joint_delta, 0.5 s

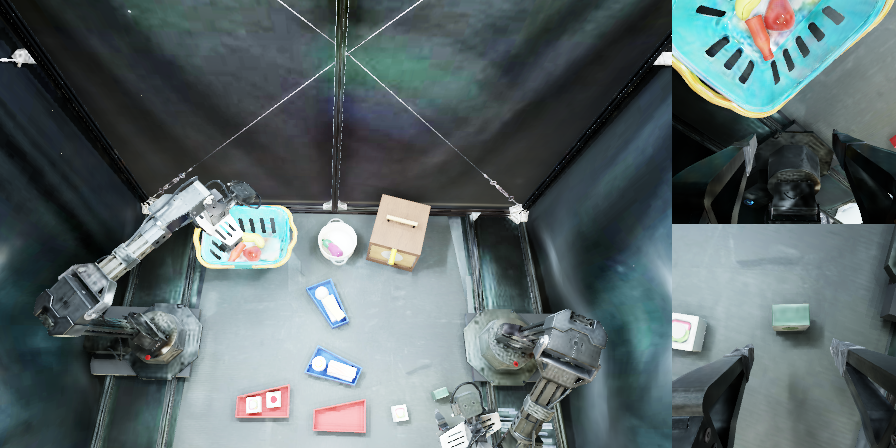R joints 66 6 37 -26 79 150, -160 -300 69, 60 22 -77, 35 -94 0, 62. L joints 47 -12 10 0 94 -3, 204 288 252, -3 2 -100, -66 -76 1, 62. Camera -222 7 1252, 43 -1 -90, 1 -100 2

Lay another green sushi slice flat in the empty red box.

R500502507495504501501 L498509491504497501500
